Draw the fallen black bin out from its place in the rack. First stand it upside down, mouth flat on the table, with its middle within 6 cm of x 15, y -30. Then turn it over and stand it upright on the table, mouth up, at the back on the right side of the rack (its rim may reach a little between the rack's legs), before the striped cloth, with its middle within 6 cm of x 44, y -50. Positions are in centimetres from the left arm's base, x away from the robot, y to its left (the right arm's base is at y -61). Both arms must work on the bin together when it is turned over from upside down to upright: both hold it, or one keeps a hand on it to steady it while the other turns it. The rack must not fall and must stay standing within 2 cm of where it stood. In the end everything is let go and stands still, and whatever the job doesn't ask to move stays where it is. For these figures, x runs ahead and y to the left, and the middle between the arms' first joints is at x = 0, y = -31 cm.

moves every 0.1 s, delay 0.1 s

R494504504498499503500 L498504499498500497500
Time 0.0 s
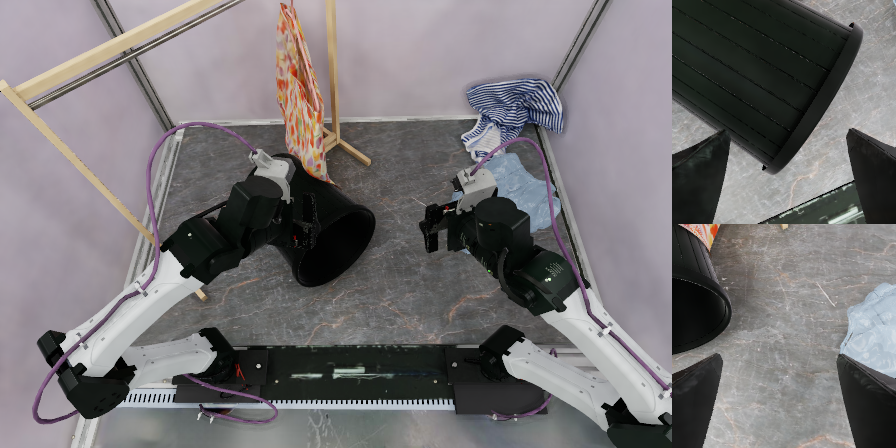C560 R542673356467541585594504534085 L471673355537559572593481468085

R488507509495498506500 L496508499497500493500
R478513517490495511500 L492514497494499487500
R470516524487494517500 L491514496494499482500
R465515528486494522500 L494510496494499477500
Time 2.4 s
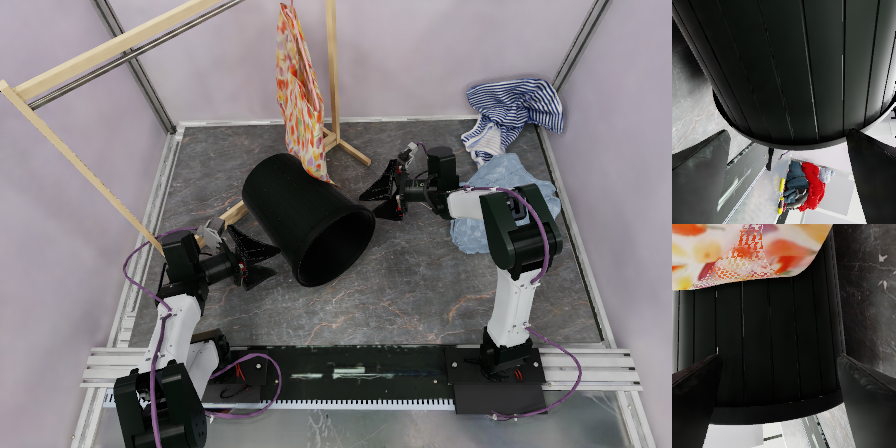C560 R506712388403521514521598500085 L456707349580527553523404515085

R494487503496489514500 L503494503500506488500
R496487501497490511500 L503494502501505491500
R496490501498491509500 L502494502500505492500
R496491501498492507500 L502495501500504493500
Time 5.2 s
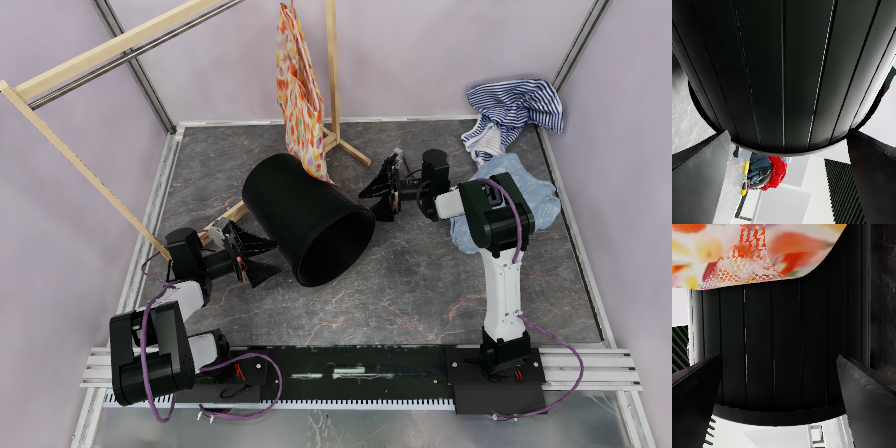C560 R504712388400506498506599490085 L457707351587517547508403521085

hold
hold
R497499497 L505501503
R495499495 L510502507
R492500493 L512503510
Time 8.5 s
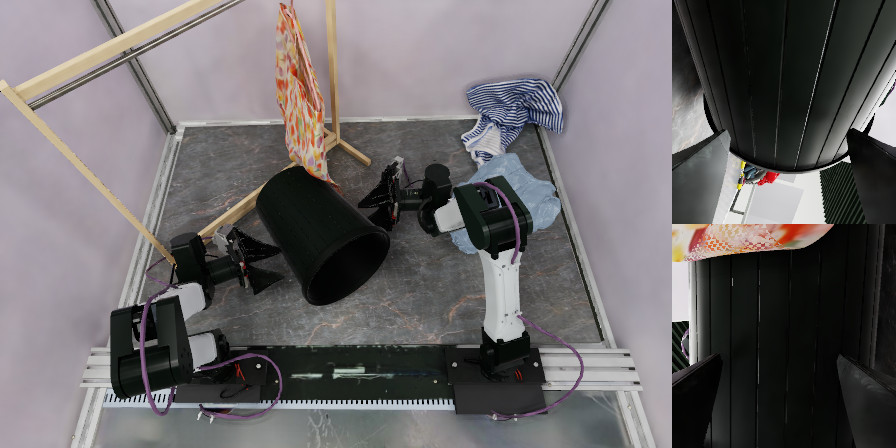C560 R503712382400502499502600492085 L458711349588519545507404526085

R496507505494503500500 L496492510507499502500
R497506504495503500500 L496493509506499502500
R498506504495503500500 L496493508504499502500
R498504503497503500500 L496494508504499502500
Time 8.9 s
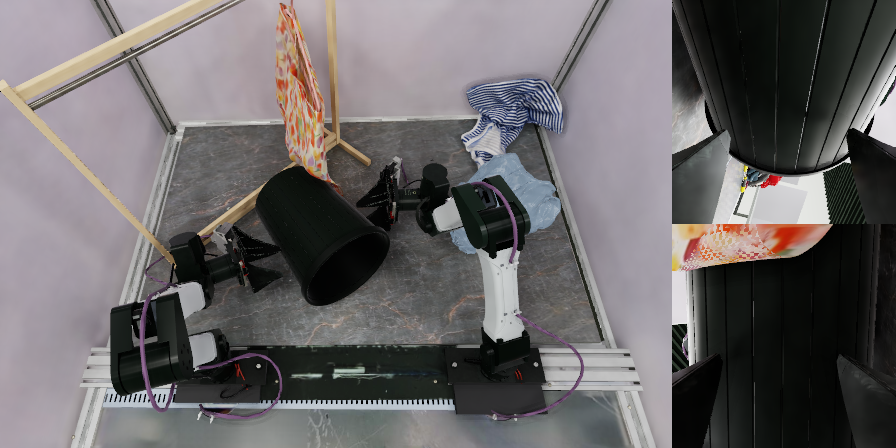C560 R502713383400502499502599490085 L458710350587518545508403524085

R498503503497503500500 L496494508504499502500
R498503503498503500500 L497494507504499502500
R498503503498503500500 L497495507504499502500
R498503503498503500500 L497495507504499502500
R498503503498503500500 L497495507504499502500
R498503503497503500500 L497495507504499502500
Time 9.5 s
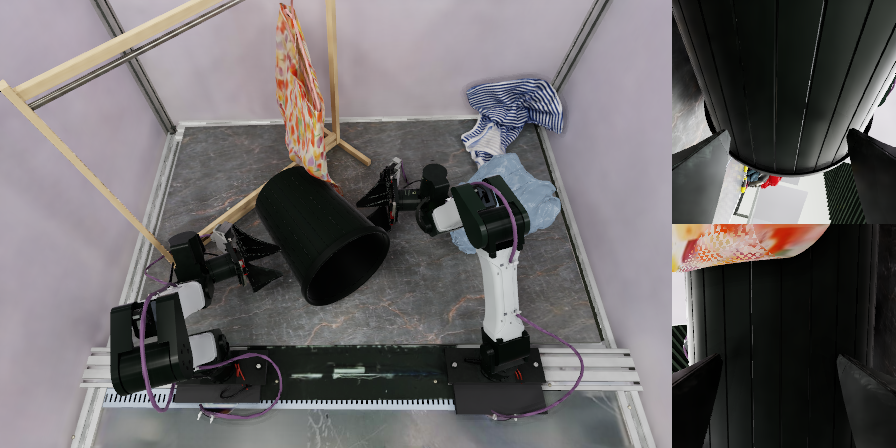C560 R502713383400502500502599490085 L457710350587518546508403523085

R498503503498502500500 L497495507504499502500
R498503502 L497495506503499502500
R498503502 L498497505
R498503502 L499499502
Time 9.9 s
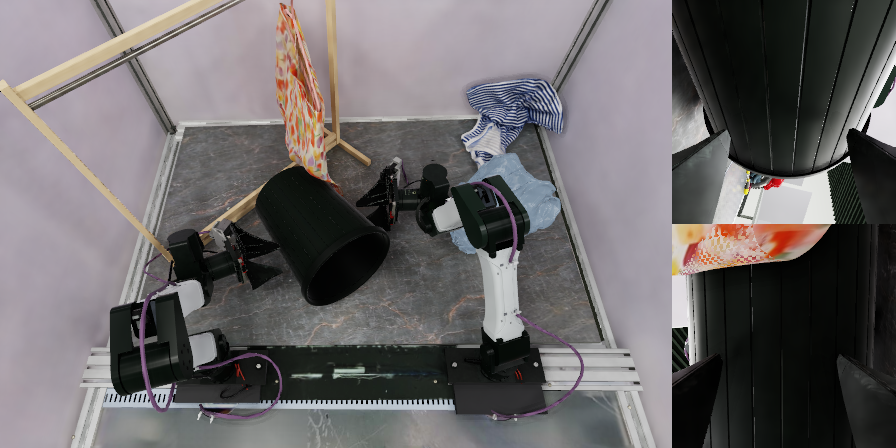C560 R502713383400502500502599489085 L457709352587517546509402520085

R498503502
R498502501
hold
hold
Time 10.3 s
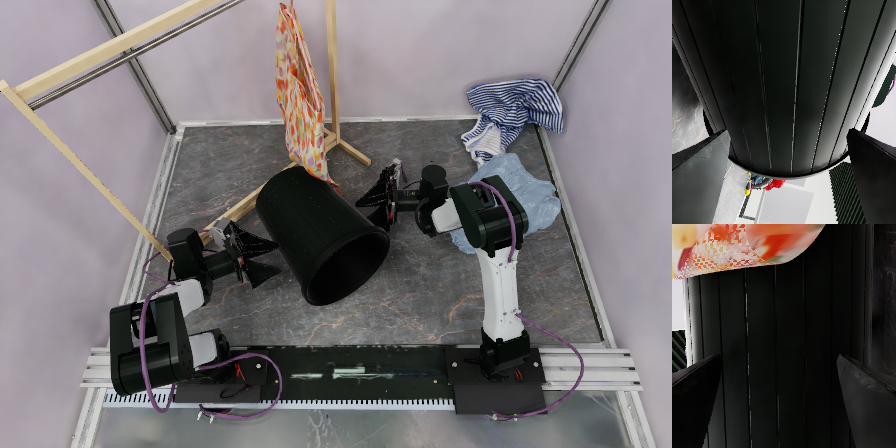C560 R502714384400503501502599488085 L457709352587517546509402520085

hold
hold
L499501501
L499501502
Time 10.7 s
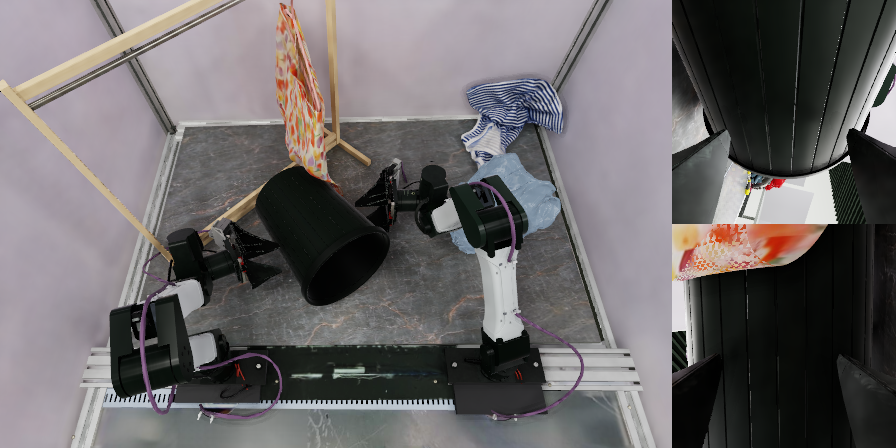C560 R502714384400502502502599488085 L457709352587518546509403520085

hold
hold
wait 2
R501500502500501500500 L502500507500501500500
R502500505500502500500 L504501513
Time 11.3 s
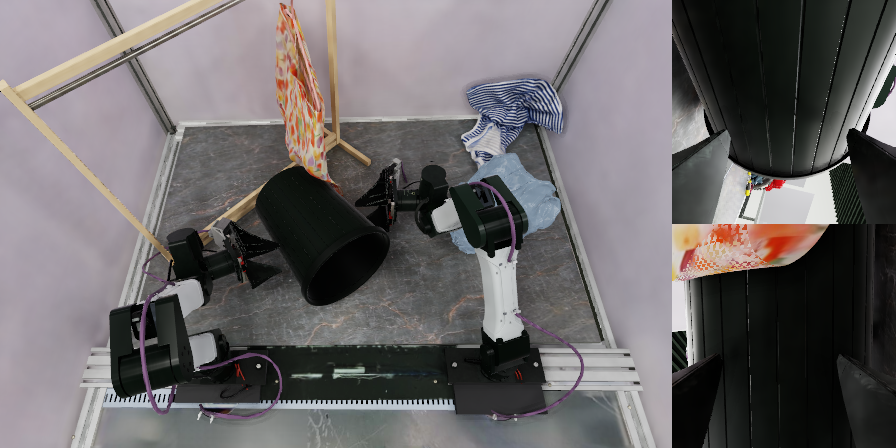C560 R502714384400502502502599488085 L457709352587518547509403521085

R498500502 L508502515
R495499499 L511501512
R490499492500499500500 L512499510
R487499485500496500500 L509498511503499500500
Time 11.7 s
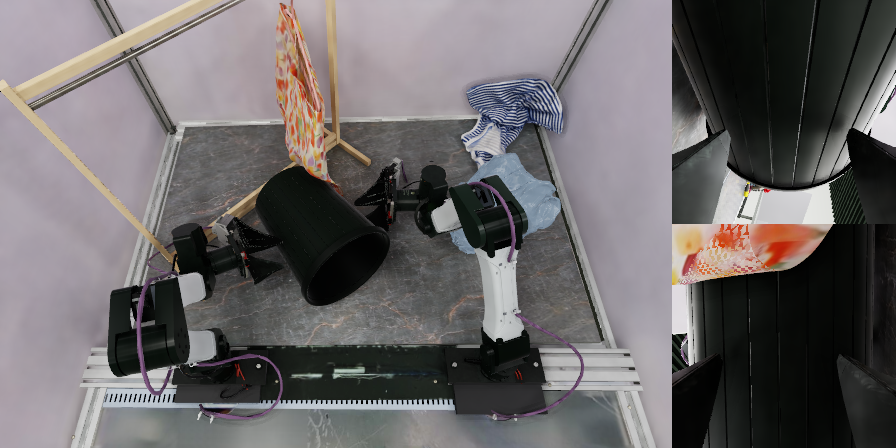C560 R501714384400502503502599488085 L458710355587519546510403522085

R490499486500496500500 L506499509
R490498481500493500500 L505499508502498501500
R489497475500490501500 L504500507501498502500
R488496471500487501500 L503500506501498502500
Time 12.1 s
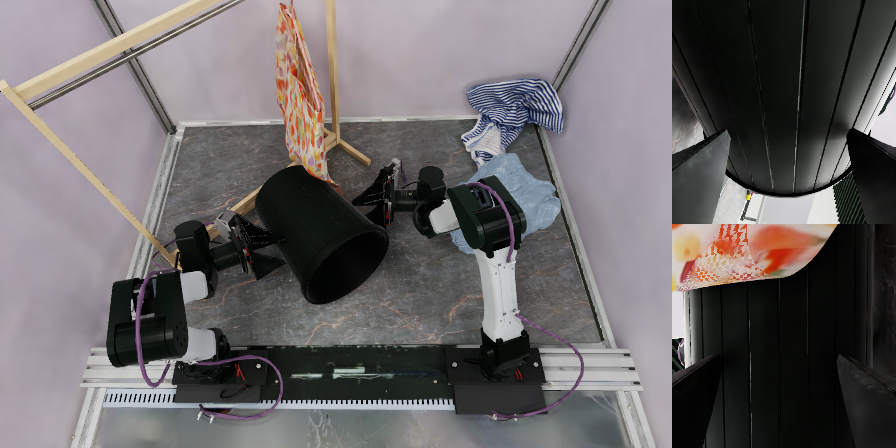C560 R500714385400503505502599488085 L459709357587517546509402520085

R487495468500486501500 L503500507501498502500
R487496469500486501500 L503500507501498502500
R486493466501484501492 L503498507502497503493
R484490463501483501492 L502496508503497503493
R484488463501483501486 L502495508503497503486
R484487462502482502490 L503493508503498502488
